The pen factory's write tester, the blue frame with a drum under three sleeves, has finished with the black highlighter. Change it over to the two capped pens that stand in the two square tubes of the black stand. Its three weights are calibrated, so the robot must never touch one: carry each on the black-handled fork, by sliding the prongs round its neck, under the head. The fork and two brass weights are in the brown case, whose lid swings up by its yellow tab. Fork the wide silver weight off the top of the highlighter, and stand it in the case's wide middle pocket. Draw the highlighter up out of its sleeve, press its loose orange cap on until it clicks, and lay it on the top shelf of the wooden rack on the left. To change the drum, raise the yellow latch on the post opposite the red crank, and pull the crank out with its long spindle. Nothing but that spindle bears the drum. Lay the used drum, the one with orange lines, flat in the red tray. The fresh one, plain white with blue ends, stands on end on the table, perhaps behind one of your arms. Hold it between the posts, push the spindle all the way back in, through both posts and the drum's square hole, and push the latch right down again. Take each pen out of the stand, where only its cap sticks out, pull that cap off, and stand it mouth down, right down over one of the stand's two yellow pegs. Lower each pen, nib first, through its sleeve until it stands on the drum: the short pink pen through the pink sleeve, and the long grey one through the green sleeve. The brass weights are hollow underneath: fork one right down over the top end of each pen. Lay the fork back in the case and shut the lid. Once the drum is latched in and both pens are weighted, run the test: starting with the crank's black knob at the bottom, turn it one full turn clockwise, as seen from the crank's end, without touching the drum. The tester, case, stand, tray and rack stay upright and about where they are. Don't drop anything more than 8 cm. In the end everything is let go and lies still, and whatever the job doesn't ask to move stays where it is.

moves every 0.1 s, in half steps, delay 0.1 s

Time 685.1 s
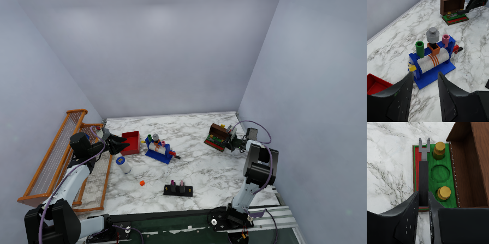C548 R563699387429541557561496579015 L428654364582509557557499418035

R435440486510522507490
R440442490510522505490
R441446484510522505490
R435442484510520505490
R435438484512520505490
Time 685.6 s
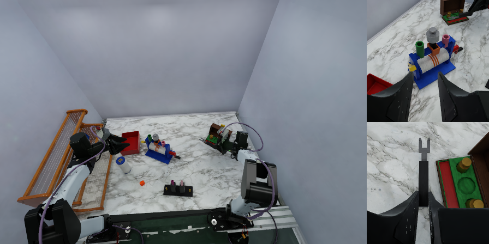C548 R548693379434542562568498573015 L428654364582509557557499418035

R437440484512520505490
R437440486512524505490
R437438488512528505490
R446442493512528507490
R446440495512532507490
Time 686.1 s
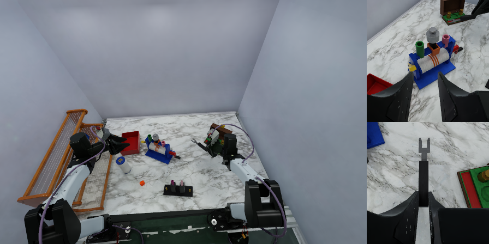C548 R532687372439542567573497569015 L428654364582509557557499418035

R448442495510534509490
R452444495510534509490
R450444491510536509490
R452446491508538508490
R454448491506536508490
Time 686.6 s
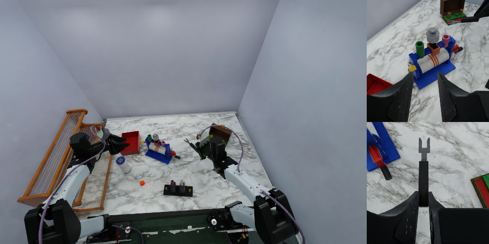C548 R518681367446541574579495561015 L428654364582509557557499418035

R452440493507538510490
R450424499509540513490
R449412507513540515490
R444410507515540517490
R444422505511542517490
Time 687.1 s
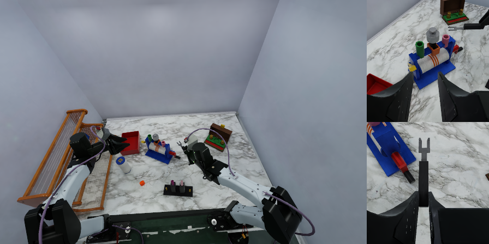C548 R505677359456544578586495552015 L428654364582509557557499418035

R450434501509540515490
R446430499509540515490
R444426499509540517490
R448428499509538517490
R442430495507538516490
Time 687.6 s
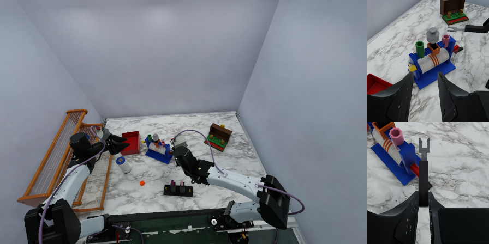C548 R492670354467543584592494540015 L428654364582509557557499418035

R444434491507540516490
R448438493507538514490
R445440489507538514490
R447442487505540514490
R451444489505538514490
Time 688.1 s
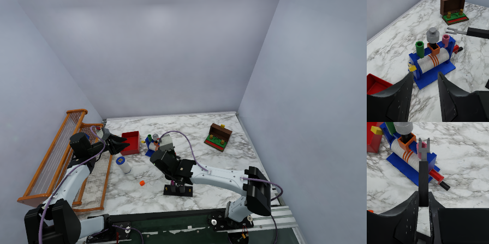C548 R478663349477542588596495527015 L428654364582509557557499418035

R449446483507536512490
R459452484507536510490
R461452486508536508490
R476462493508530508490
R488470501508528506490
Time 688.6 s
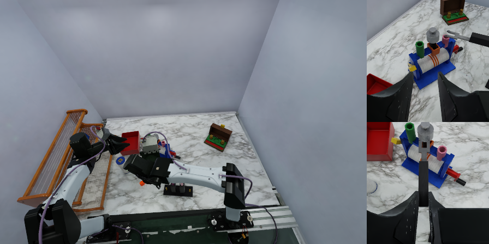C548 R464657344488542590599499514015 L428654364582509557557499418035

R496476508508526504490
R487470513510524507490
R489474511510520507490
R501482514510514505490
R509484519510512505490
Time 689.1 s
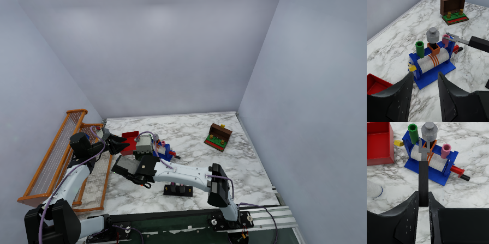C548 R460656344496543590600499505015 L428654364582509557557499418035

R508484527512510505490
R506486530512510507490
R506488534512510507490
R506490534512510507490
R506486530512510505490
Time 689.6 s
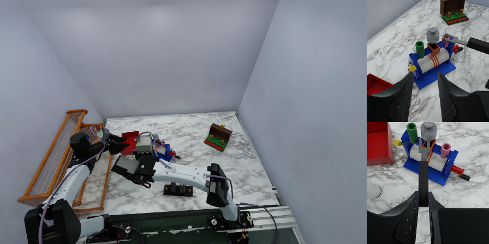C548 R460657345496543590600499505015 L428654364582509557557499418035

R505482524512508507490
R505480520512508507490
R505480520512508507490
R507480518510508505490
R507480518510508505490
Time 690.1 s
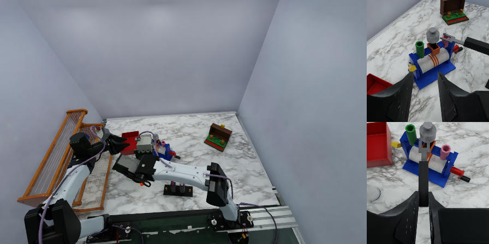C548 R460658346497543590600499504015 L428654364582509557557499418035

R507480518510508505490
R507480518510508505490
R507480518510508505490
R507480518510508505490
R507480518510508505490
R503482514510506505490
R501484510508504504490
R500488504504502504490
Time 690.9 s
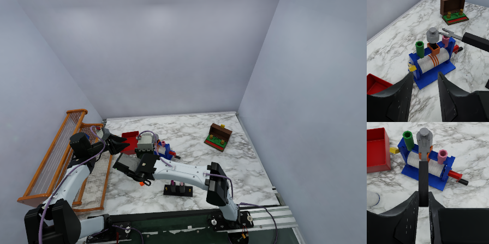C548 R461656348499540592600500501015 L428654364582509557557499418035

R500494500
R500496500
R500494500
R500496498
R500496500
R500496500
R500496500
R500496500
R500496498
R500496498
R500496498
R498500506
R497504512500502500490
R497510512
R495518510498502496490
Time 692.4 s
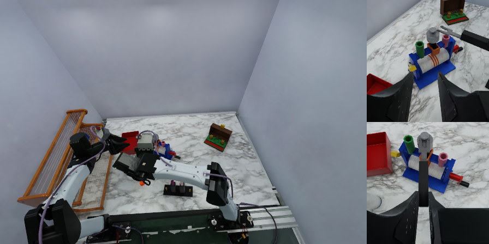C548 R460656349500539592600501500015 L428654364582509557557499418035

R492524506498502494490
R492530504498500492490
R490526501498500492490
R492522500498500494490
R494524500498500494490
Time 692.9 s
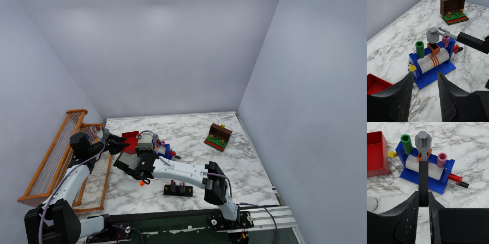C548 R460658351502539592600499499015 L428654364582509557557499418035

R494524500498500494490
R494520500498500494490
R496518500
R496516500
R496514500
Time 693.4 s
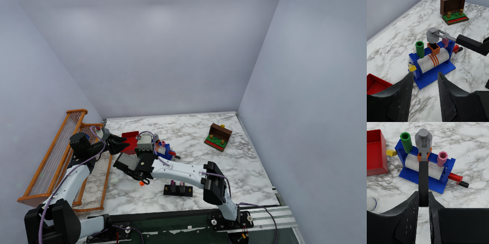C548 R460660351502539592600497499015 L428654364582509557557499418035

R496512500
R496512500
R496512500
R496512500
R498512500
R498510500
R498506500
R498504500
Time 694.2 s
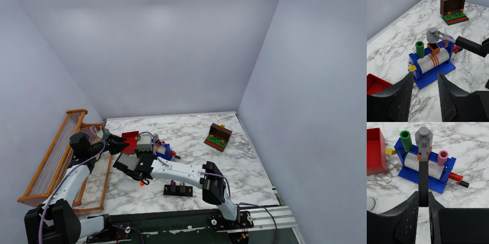C548 R460661351503539592600496499015 L428654364582509557557499418035

R498504500
R498504500
R498504500
R498504500
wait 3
R502502498
R502502498
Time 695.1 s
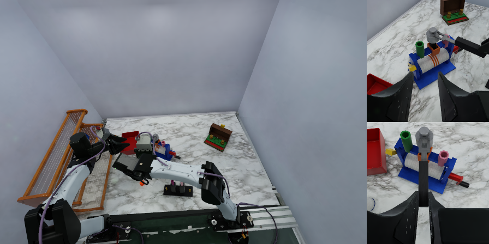C548 R459661351503539592600496498015 L428654364582509557557499418035

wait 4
R500502504500502500490
R499500512
R497500518500504502490
R497500524500506504490
R495500524500506504490
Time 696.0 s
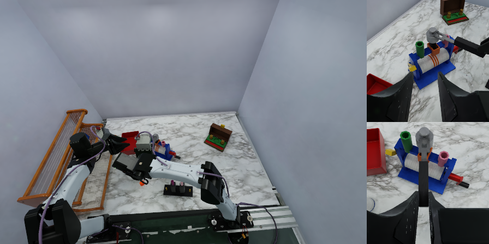C548 R459661352504539592600496498015 L428654364582509557557499418035

R495500522500506504490
R495500514
R495500514
R495500514502502506490
R495500514502504506490
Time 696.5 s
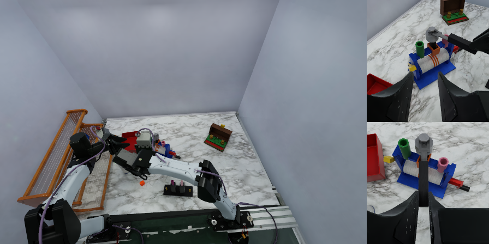C548 R459661356507539592600496495015 L428654364582509557557499418035

R493500510502502506490
R492500508
R494500506
R494500506
R494500506
R494500506
R492500504
R492500504
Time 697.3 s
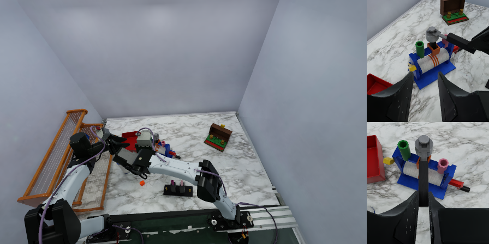C548 R459661357507539592600497494015 L428654364582509557557499418035

R494502502
R494502500
R494502500
R494502500
R496502500
R496502500
R494502500
R496502500
R496502500
R496502500
R496502500
R496502500
R496502498
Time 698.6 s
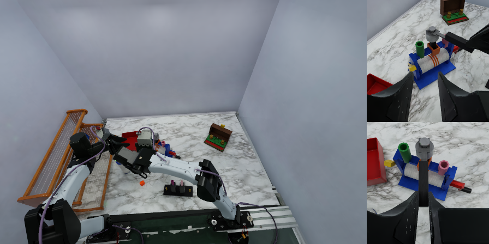C548 R459660357507539592600498493015 L428654364582509557557499418035

R496504498
R498504498
R498504498
R498504498
R504488496
R508474496
R510464497502500504490
R510454497502500508490
R512450497503500510490
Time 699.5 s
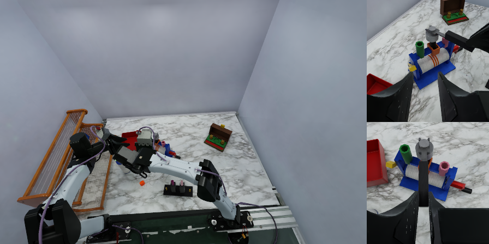C548 R459659358507538592600499493015 L428654364582509557557499418035

R516442495503500512490
R524436493503500510490
R531430490501500510490
R528408496503498514490
R524392499505498518490
R546414509505498520490
R571446514505500516490
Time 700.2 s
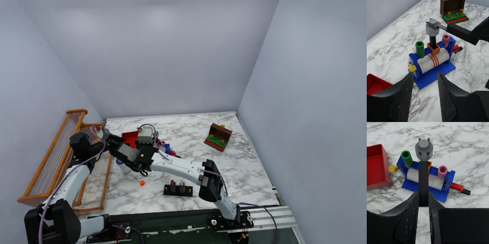C548 R460653358506537593600503493015 L428654364582509557557499418035

R573472512503500512490
R571488514501502510490
R561500514501500510490
R564518508500498504490
R572520506500500504490
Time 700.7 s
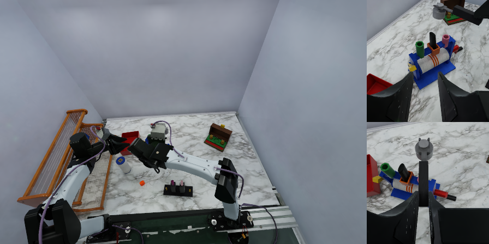C548 R475654361509536593599504489015 L428654364582509557557499418035

R574510510502500506490
R568504510502500508490
R569508512502500508490
R567512514503500510490
R559512514503498510490
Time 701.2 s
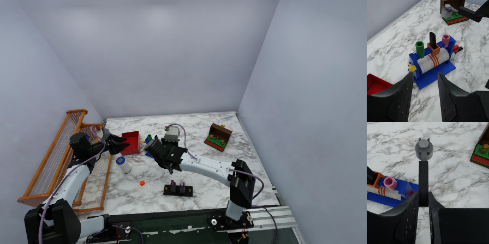C548 R490661363514537592599500485015 L428654364582509557557499418035

R557514513504496508490
R557512515503496510490
R549510513503496510490
R553512515503496510490
R555512517503496510490
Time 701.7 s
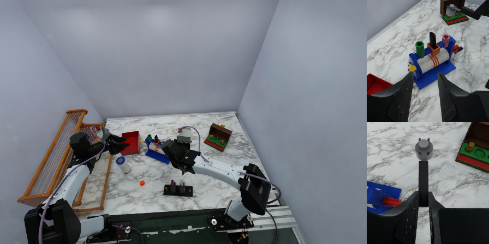C548 R506668367518537591598499481015 L428654364582509557557499418035

R549514515504494508490
R553514515504494508490
R553514519506494508490
R545512517506492508490
R547514517506492508490
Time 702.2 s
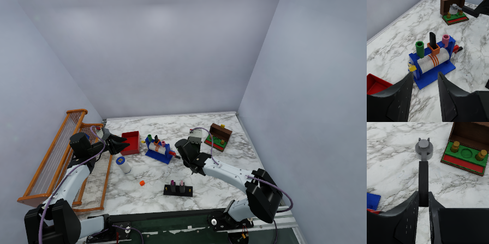C548 R519674369521538590598498478015 L428654364582509557557499418035

R549514521508492508490
R541510518508492508490
R543512521508492508490
R547512523510492509490
R541508520510490509490
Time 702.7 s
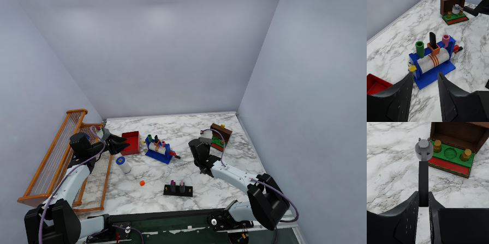C548 R534682372524539589597497475015 L428654364582509557557499418035

R545510523510490509490
R544508527512490509490
R535504526513488509490
R535506524513488509490
R527500526514488507490
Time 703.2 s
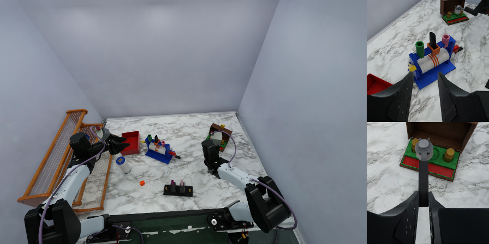C548 R549690375528540587596496471015 L428654364582509557557499418035

R521498525514488507490
R507494522512486507490
R497504522510486507490
R491510519510486505490
R489514517510486505490
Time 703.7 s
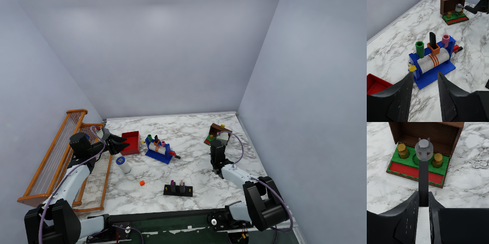C548 R555692377528539588596498471015 L428654364582509557557499418035

R487506513510488505490
R485498515512488505490
R485492517512490507490
R485498517512490505490
R487504513510490505490
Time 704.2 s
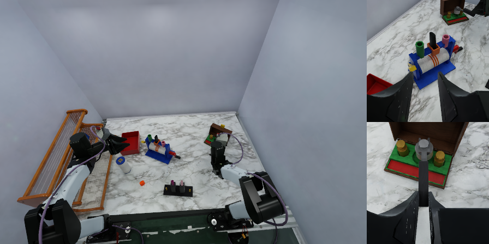C548 R555695378526539588596498473015 L428654364582509557557499418035

R487506513510490505490
R485498511510490505490
R483490513510490505490
R483484511510490505490
R483484509510492505490
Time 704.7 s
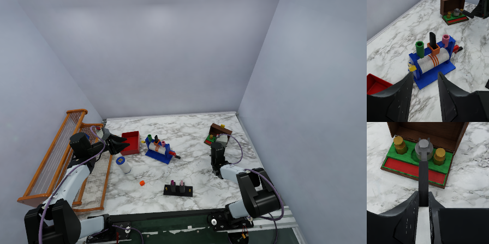C548 R556698378526539588596498473015 L428654364582509557557499418035

R483486509510492505490
R483486509510492505490
R487486509510492505490
R487486509508492504490
R488488507508492504490
R486488507508492504490
